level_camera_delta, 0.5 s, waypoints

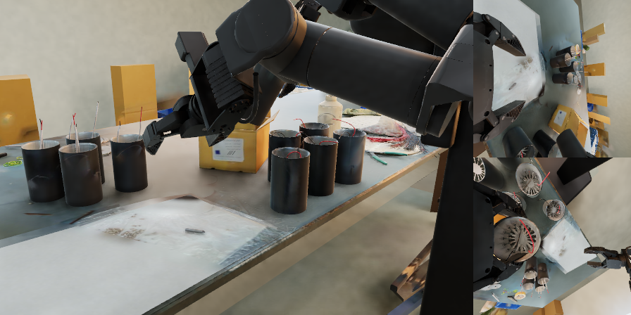R 65 142 995, -44 83 -34, -89 -46 2, 88. L -110 211 702, -40 62 67, 86 1 51, 108. Camera 415, 0 31 95, 100 0 0

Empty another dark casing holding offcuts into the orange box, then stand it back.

R486606458491508461460
